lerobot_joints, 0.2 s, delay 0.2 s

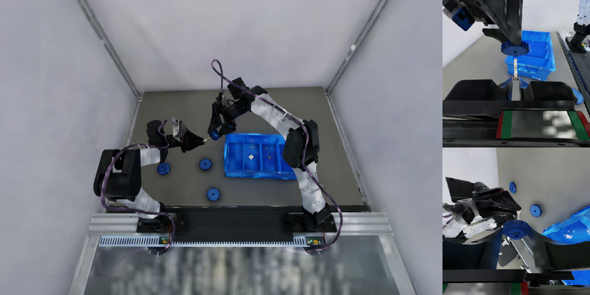R joints 32 130 123 -57 -47 29, 346 76 185, -15 79 -59, 19 -56 -81, 61. L joints -1 95 36 39 78 19, 327 138 142, 19 -98 -7, -98 -19 -1, 12. Camera -103 19 855, 48 4 -87, 0 -100 -4
{"right_j1.pos": 32.4, "right_j2.pos": 129.9, "right_j3.pos": 122.9, "right_j4.pos": -56.6, "right_j5.pos": -47.3, "right_j6.pos": 29.2, "right_grip.pos": 72, "left_j1.pos": -0.7, "left_j2.pos": 95.3, "left_j3.pos": 36.4, "left_j4.pos": 39.0, "left_j5.pos": 78.0, "left_j6.pos": 19.5, "left_grip.pos": 14}

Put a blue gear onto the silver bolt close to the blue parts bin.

{"right_j1.pos": 33.0, "right_j2.pos": 130.7, "right_j3.pos": 122.2, "right_j4.pos": -55.0, "right_j5.pos": -46.6, "right_j6.pos": 29.9, "right_grip.pos": 24, "left_j1.pos": -0.7, "left_j2.pos": 95.3, "left_j3.pos": 36.4, "left_j4.pos": 39.0, "left_j5.pos": 78.0, "left_j6.pos": 19.5, "left_grip.pos": 0}
